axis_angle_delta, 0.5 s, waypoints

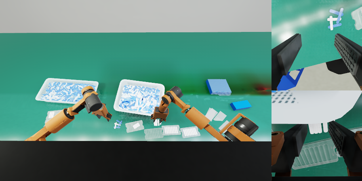R 372 -151 43, 1 0 -100, -14 -99 0, 36. L 350 204 154, 0 0 -100, -30 -96 0, 54. Base. Camera 60 0 944, 53 0 -85, 0 -100 0

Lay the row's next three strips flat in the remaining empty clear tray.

right position: 0.2 -0.7 -1.1; rotation: 0.00 -0.05 1.00 7.9; gripper: 4.1
left position: 0.0 0.0 0.0; rotation: 0.72 0.02 -0.70 0.1; gripper: 5.4
base: 0.0 0.0 0.0
